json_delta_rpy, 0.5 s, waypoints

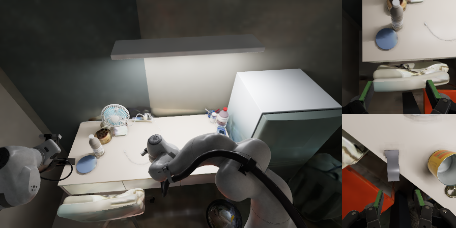R 415 7 834, 2 0 -100, 66 -75 1, 58. L 350 436 1124, 47 0 -88, -2 -100 -1, 91. Camera -113 -42 1866, 70 -4 -71, -7 -100 -2

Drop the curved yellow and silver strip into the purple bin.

{"right": {"position": {"x": -2.8, "y": 12.9, "z": -10.5}, "rotation": {"roll": -0.4, "pitch": 0.9, "yaw": 0.1}}, "left": {"position": {"x": 0.0, "y": 0.0, "z": 0.1}}}
